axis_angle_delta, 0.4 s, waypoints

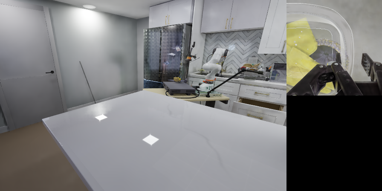R 410 430 -176, 6 8 -100, -99 16 -5, 40. Camera -1255 -1826 404, 13 94 -31, 99 -14 0

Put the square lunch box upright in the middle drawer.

position: 0.4 0.8 -1.6; rotation: 0.72 -0.34 -0.60 1.7; gripper: 4.0
